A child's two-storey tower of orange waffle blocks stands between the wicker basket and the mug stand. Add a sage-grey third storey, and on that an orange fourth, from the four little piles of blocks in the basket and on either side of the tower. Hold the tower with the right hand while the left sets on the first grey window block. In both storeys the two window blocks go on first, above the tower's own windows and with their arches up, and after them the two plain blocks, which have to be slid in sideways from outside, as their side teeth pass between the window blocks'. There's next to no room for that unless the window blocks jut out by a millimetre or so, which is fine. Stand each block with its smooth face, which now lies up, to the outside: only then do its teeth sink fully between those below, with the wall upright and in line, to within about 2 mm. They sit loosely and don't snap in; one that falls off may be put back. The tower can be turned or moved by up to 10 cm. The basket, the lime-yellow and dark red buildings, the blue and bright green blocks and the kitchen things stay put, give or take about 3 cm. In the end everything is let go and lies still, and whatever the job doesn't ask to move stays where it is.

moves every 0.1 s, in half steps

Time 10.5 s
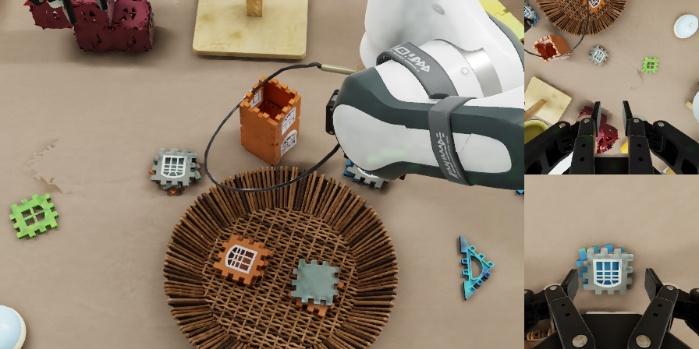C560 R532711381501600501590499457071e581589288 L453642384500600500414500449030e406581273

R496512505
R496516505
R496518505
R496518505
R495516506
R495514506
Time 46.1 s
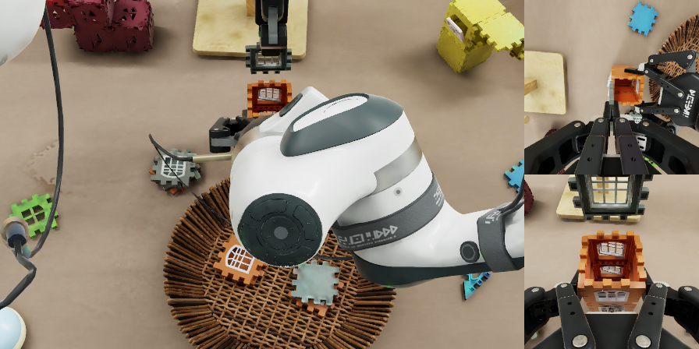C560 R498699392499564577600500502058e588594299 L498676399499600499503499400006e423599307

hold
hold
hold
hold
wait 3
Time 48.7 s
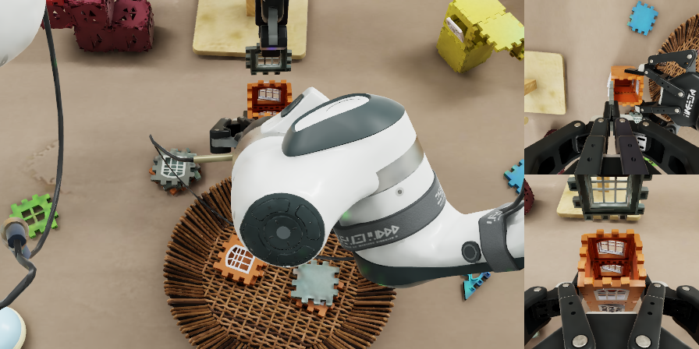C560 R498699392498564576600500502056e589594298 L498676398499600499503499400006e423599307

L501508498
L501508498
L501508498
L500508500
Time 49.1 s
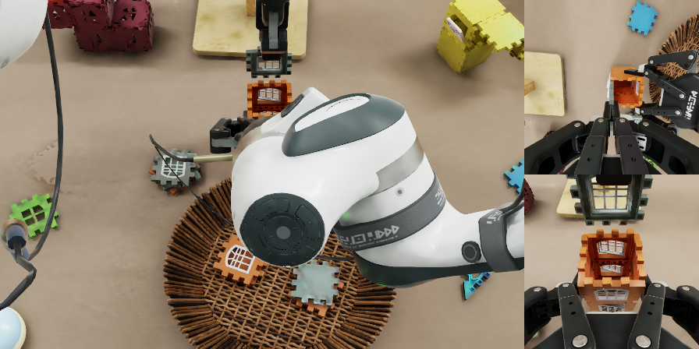C560 R498699392498564576600500502056e589594298 L498678398499600499502499400006e423599307

L500508500
L500508500
L500508500
L500508500
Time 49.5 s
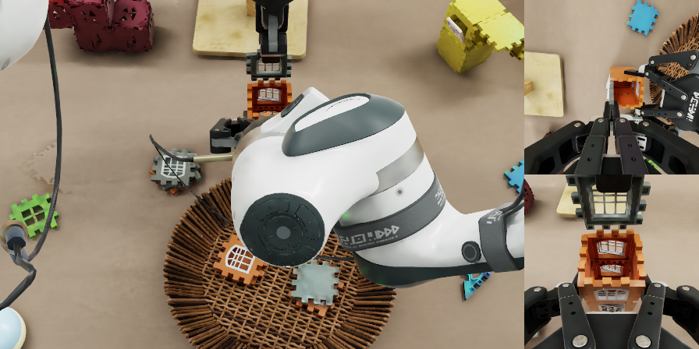C560 R498699392498564576600500502056e589594298 L498679398499600499502499400006e423599307

L500508500
L502508501
L502508501
L502508501
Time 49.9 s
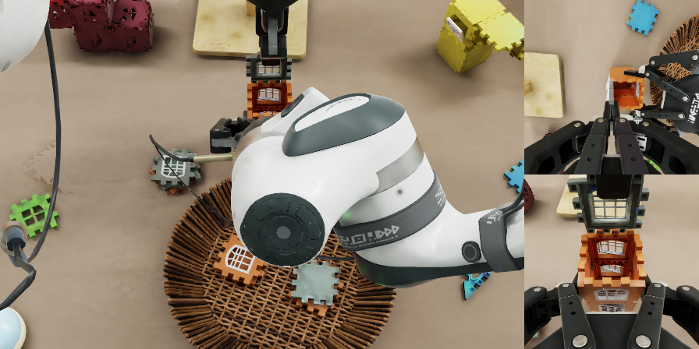C560 R498699392498564576600500502056e588594298 L498680398499600499502499400006e423599307

L500508503
L500510503
L500512503
L502516501
L502518501
L500500500
L500500500
L500494503
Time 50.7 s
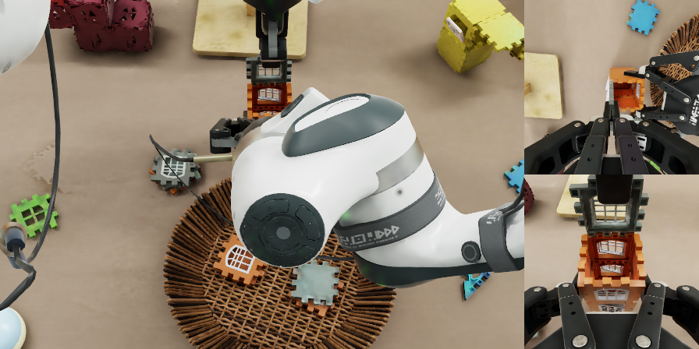C560 R498699392498564576600500502056e588594298 L498680398499600499502499400006e423599307

L500494503
L500494503
L500494503
L500494503
L500494503
L502496501
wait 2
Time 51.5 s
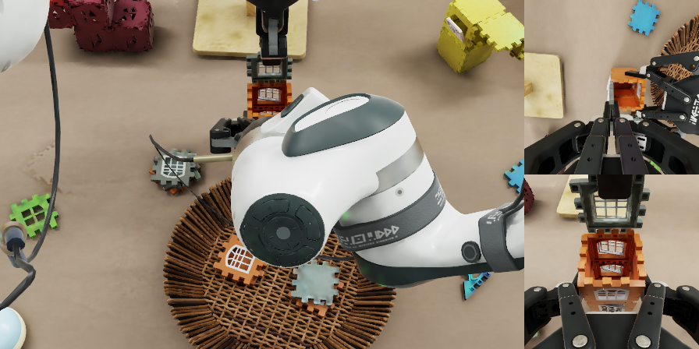C560 R498699392498564577600500502056e588594298 L498680398499600500502500400006e423599307

hold
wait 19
L499498502
L502496501
L502494504
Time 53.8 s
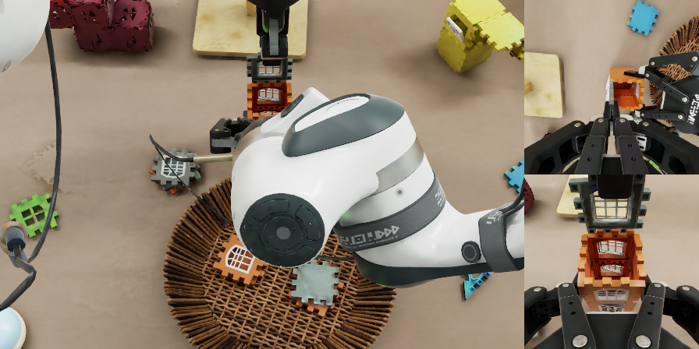C560 R498699392498564577600500502056e588594298 L498679398499600499503499400006e423599307

L503494505
L505496507
L506498508
L507500511
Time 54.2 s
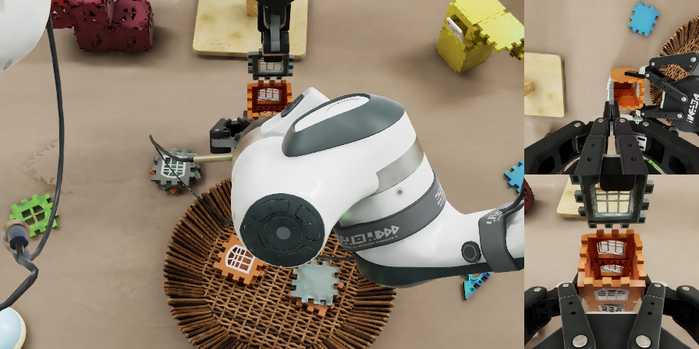C560 R498699392498564577600500502056e588594298 L499678398499600499503499400006e423600307

L507500511
L507500511
L507498511
L505498507
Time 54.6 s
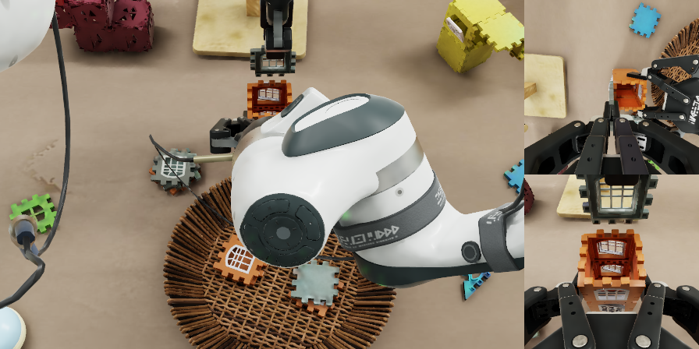C560 R498699392498564577600500502056e588594298 L499678399499600499503499400006e424601308

L503500505
L502500504
L502502504
hold
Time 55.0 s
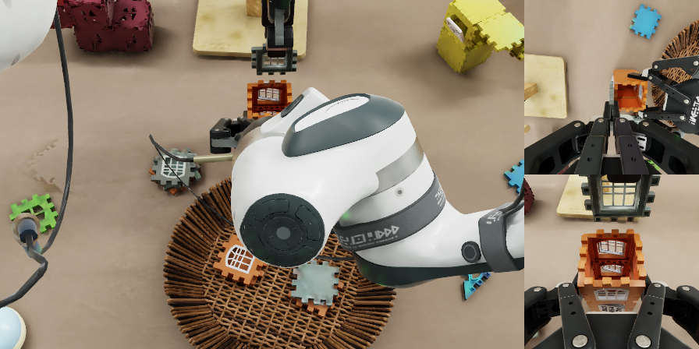C560 R498699392498564577600500502056e588594298 L500678400499600499503499400006e424601309

hold
hold
hold
hold
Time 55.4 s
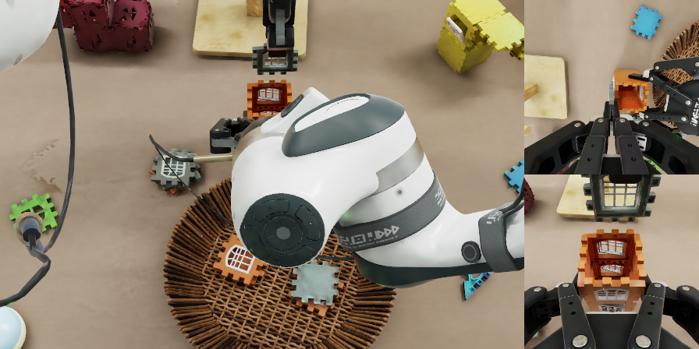C560 R498699392498564577600500502056e588594298 L500678400499600499503499400006e424601309

hold
L498500499
L500502497
L498502496
L498504496
L498504496
L499506494
L498506493
L498508493
L498508493
L498508493
L498506493
L497506495
L497504495
hold
